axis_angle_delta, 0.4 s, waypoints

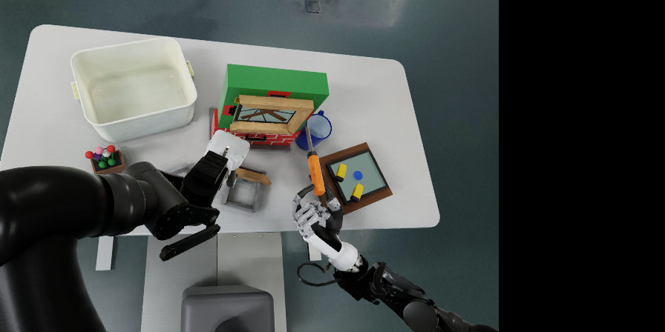R 341 -74 222, 99 3 12, -2 100 -8, 17, tips -63 125 174, -72 165 192, -67 123 143, -86 121 132, -107 126 124. L 410 62 85, -14 -41 -90, 95 -31 -1, 31, tips 31 112 191, 33 179 200, 40 128 150, 61 130 141, 82 136 135. Camera 195 170 748, 31 -19 -93, 0 -98 20

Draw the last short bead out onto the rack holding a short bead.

right position: 0.0 0.0 0.0; rotation: -0.06 0.98 0.20 0.1; gripper: 0.0; thumb: 0.0 0.0 0.0; index: 0.0 0.0 0.0
left position: -0.2 -1.5 3.4; rotation: 0.39 -0.59 -0.71 18.1; gripper: 3.6; thumb: 0.0 0.1 0.0
